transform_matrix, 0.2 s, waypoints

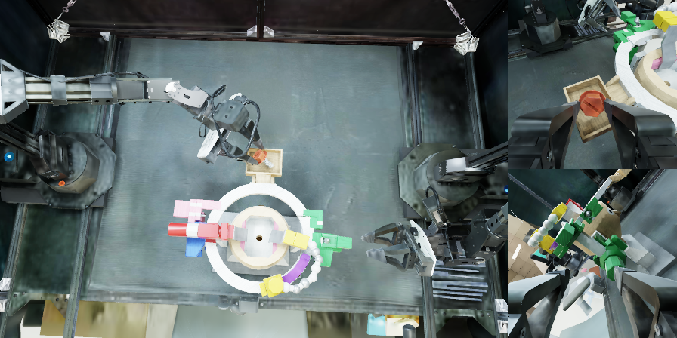R -177 -248 168, 3 100 -1, 62 -2 -78, 45. L -1 -4 223, -37 -76 -54, -91 42 4, 26. Camera -254 -10 1008, 27 1 -96, 4 -100 0
right matrix: 0.784 0.621 0.030 -0.177 -0.019 -0.025 1.000 -0.248 0.621 -0.784 -0.008 0.168; gripper: 0.045
left matrix: -0.197 -0.906 -0.374 -0.001 -0.501 0.421 -0.756 -0.004 0.843 0.039 -0.537 0.223; gripper: 0.026

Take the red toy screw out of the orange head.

right matrix: 0.784 0.619 0.030 -0.177 -0.019 -0.025 1.000 -0.248 0.620 -0.785 -0.008 0.168
left matrix: -0.194 -0.906 -0.376 -0.001 -0.506 0.420 -0.754 -0.004 0.841 0.044 -0.540 0.216; gripper: 0.000
